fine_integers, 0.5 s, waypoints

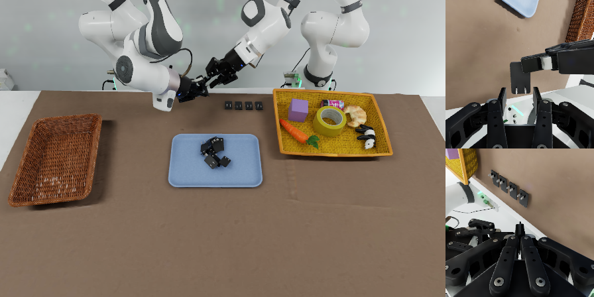R 250 -81 123, -44 60 -67, 9 -71 -70, 2. L 204 -66 131, 12 -73 -67, 26 -63 73, 41. Camera 1033 -45 868, -58 3 -81, 2 100 2
25023,-8128,12251,-23308,-3283,5013,207,20433,-6573,13114,22816,3622,127,4127

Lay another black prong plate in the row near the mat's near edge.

25058,-8131,12242,-23308,-3283,5014,0,20771,-7099,12878,22814,3707,48,4066
